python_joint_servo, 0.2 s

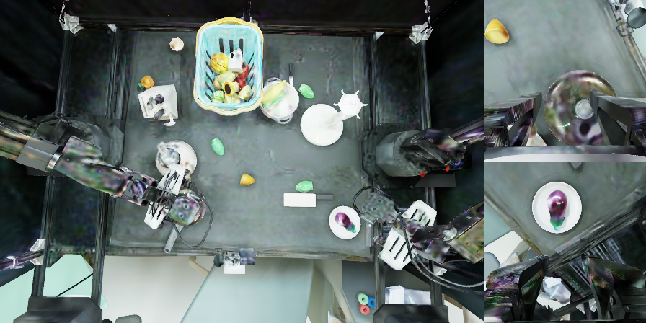R joints 53 -21 43 8 66 89, -209 -359 143, -10 -5 -99, 78 -62 -4, 38. L joints -24 -8 44 -2 23 0, -148 142 116, -23 -45 -86, -92 39 4, 50. Camera -101 7 717, 10 -1 -99, 3 -100 1
right.servo_j([0.926, -0.372, 0.754, 0.146, 1.147, 1.558])
right.gripper.move(0.038)
left.servo_j([-0.425, -0.148, 0.763, -0.040, 0.403, -0.002])
left.gripper.move(0.050)

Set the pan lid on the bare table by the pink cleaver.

right.servo_j([0.929, -0.372, 0.746, 0.145, 1.148, 1.563])
left.servo_j([-0.468, -0.152, 0.730, -0.008, 0.467, -0.025])
left.gripper.move(0.049)
